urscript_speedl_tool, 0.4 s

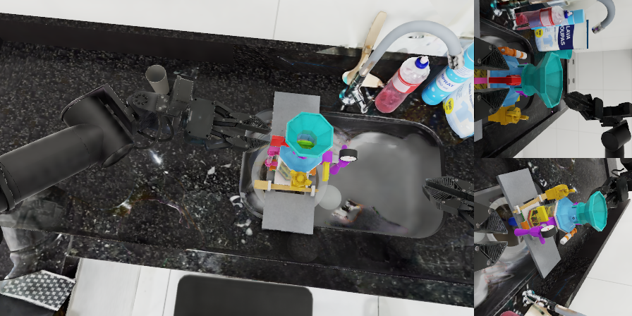R 379 674 156, -66 57 50, 60 -1 80, 10. L 54 684 267, 96 25 -13, -14 1 -99, 23. Camera 884, 0 95 31, 100 0 0

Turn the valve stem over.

speedl(in_tool([0.000, 0.000, 0.000, 0.00, 0.00, 0.00]), a=5) # right
rq_move(231) # right
speedl(in_tool([0.000, 0.001, 0.024, 0.00, 0.00, 0.00]), a=5) # left
rq_move(199) # left
